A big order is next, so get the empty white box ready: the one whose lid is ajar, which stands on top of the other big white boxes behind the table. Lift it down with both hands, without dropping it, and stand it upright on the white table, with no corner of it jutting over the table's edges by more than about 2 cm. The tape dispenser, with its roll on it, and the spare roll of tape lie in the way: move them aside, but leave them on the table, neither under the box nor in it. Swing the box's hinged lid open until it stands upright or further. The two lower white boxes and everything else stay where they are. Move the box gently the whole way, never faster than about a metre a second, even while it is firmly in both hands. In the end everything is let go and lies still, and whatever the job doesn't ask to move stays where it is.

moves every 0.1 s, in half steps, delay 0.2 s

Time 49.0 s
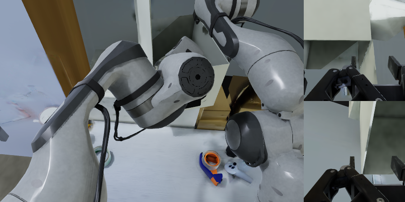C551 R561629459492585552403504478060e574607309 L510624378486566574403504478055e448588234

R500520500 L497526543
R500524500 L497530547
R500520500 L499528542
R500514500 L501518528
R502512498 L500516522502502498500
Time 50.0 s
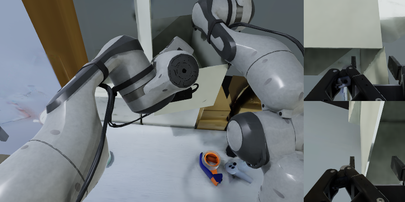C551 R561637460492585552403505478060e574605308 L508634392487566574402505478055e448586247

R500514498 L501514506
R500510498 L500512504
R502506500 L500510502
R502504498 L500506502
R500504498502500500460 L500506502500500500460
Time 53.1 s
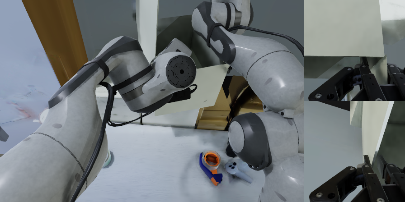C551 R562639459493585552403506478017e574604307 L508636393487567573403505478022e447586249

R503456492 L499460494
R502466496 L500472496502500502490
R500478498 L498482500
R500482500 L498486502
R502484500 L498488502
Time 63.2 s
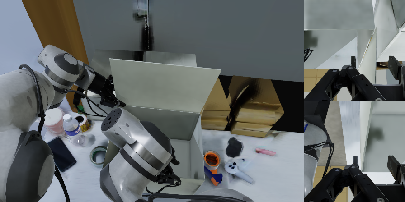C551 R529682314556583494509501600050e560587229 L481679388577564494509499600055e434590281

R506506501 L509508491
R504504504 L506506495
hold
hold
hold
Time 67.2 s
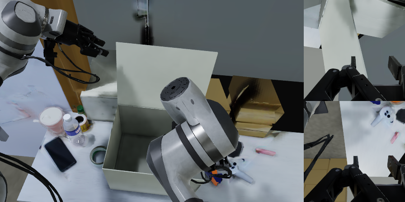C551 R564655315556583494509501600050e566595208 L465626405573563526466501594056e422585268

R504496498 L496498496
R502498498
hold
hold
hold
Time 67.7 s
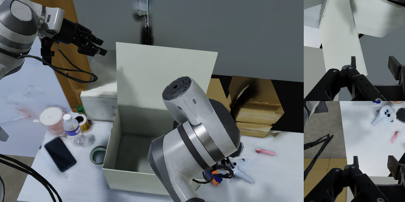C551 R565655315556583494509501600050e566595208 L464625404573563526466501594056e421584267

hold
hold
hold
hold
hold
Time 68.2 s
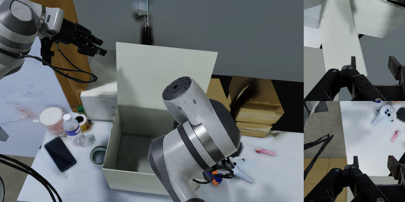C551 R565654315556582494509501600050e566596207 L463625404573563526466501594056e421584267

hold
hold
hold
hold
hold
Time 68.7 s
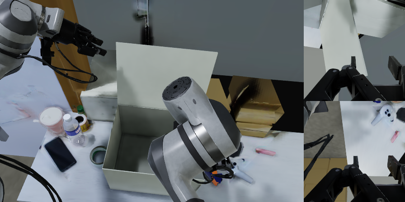C551 R565654315556582494509501600050e566596207 L463625404573563526466501594056e421584267

hold
hold
hold
hold
hold
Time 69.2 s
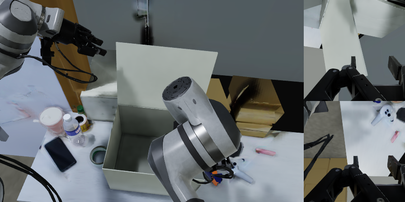C551 R565654315556582494509501600050e566596207 L463625404573563526466501594056e421584267

done
